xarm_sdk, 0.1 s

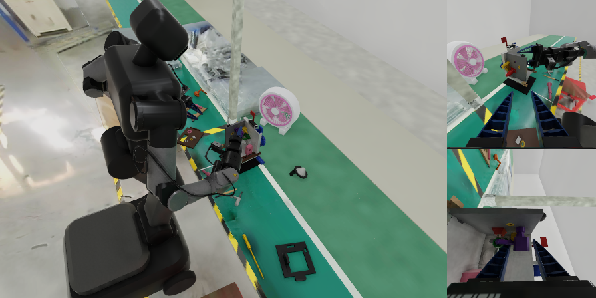R 370 -68 181, 64 77 3, -5 0 100, 47. L 228 108 199, 57 -77 -29, -80 -60 2, 37. Camera -130 -892 1081, 31 62 -73, 90 -43 1
right.set_servo_cartesian([370.2, -68.1, 180.9, 88.2, 2.0, 140.4])
right.set_gripper_position(392)
left.set_servo_cartesian([227.7, 107.6, 198.6, 176.1, -73.2, -49.7])
left.set_gripper_position(315)

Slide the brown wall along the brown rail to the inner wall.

right.set_servo_cartesian([369.4, -70.6, 179.8, 88.2, 2.0, 140.3])
right.set_gripper_position(400)
left.set_servo_cartesian([227.8, 107.7, 198.5, 176.0, -73.2, -49.7])
left.set_gripper_position(325)
